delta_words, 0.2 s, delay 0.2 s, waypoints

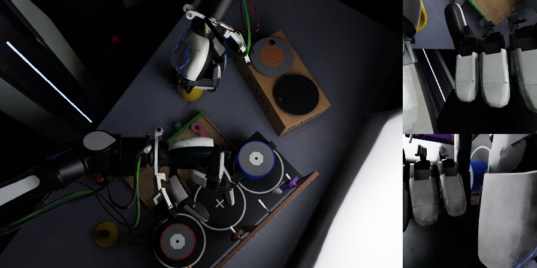R 29 644 43, 36 68 -64, -86 -2 -51, 38, tips 45 102 69, 47 40 75, 22 74 7, 36 73 -8, 46 74 -26. L 23 691 339, -5 96 29, -64 19 -74, 30, tips 47 -96 65, 47 -39 69, 24 -71 8, 36 -69 -6, 50 -67 -21. Camera 833, 0 96 28, 100 0 0

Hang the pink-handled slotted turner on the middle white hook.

R left 45 down 3 away 19 tipnear 7 ccw 2 tipright 1 close 3t500499500i500501500 L left 12 down 36 near 39 tipnear 7 cw 3 close 3t500500500i500501500
